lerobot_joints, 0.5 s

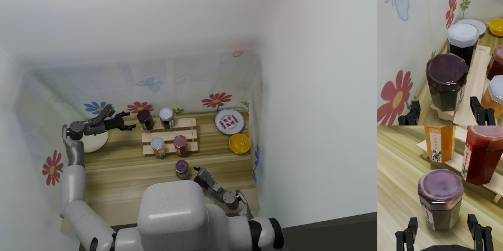R joints -33 23 -17 -115 1 11 19, 307 -39 97, 64 65 -42, 72 -70 0, 72. L joints -46 41 31 -55 -26 9 -73, 577 239 238, 37 -83 -42, -91 -41 0, 72. Camera -5 -27 1267, 45 -2 -89, -8 -100 -2
{"right_j1.pos": -32.8, "right_j2.pos": 23.2, "right_j3.pos": -17.2, "right_j4.pos": -115.4, "right_j5.pos": 1.1, "right_j6.pos": 11.2, "right_j7.pos": 18.8, "right_grip.pos": 99, "left_j1.pos": -45.9, "left_j2.pos": 41.4, "left_j3.pos": 30.5, "left_j4.pos": -55.2, "left_j5.pos": -25.8, "left_j6.pos": 9.3, "left_j7.pos": -72.8, "left_grip.pos": 100}

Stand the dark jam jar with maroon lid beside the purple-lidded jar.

{"right_j1.pos": -32.8, "right_j2.pos": 23.2, "right_j3.pos": -17.2, "right_j4.pos": -115.4, "right_j5.pos": 1.1, "right_j6.pos": 11.2, "right_j7.pos": 18.8, "right_grip.pos": 100, "left_j1.pos": -46.7, "left_j2.pos": 37.4, "left_j3.pos": 37.3, "left_j4.pos": -53.4, "left_j5.pos": -28.2, "left_j6.pos": 7.5, "left_j7.pos": -66.4, "left_grip.pos": 100}
